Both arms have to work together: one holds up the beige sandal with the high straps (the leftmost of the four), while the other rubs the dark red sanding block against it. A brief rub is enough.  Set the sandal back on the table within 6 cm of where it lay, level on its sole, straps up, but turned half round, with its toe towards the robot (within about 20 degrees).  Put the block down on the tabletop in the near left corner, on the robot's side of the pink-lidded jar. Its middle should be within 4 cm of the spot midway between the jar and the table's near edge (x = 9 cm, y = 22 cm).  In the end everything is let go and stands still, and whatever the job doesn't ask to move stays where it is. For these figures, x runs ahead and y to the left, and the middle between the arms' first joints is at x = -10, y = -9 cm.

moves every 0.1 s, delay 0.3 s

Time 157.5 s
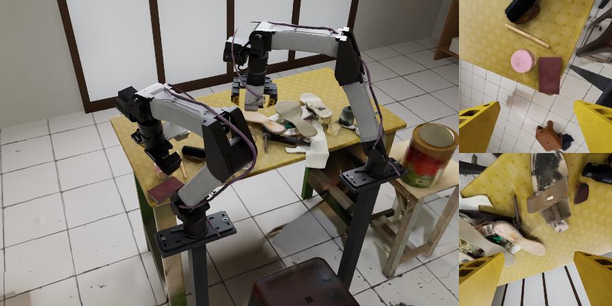C538 R518678538495598517400494505087 L449686477499594534567526430094

hold
hold
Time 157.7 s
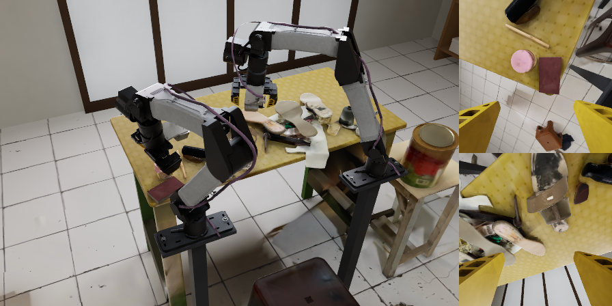C538 R518678538495598517400494505087 L449686478499594534567526430094

hold
hold
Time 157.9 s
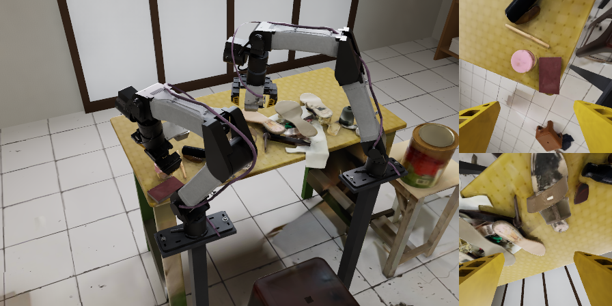C538 R518678538495598517400494505087 L449685478499594534567526430094

done
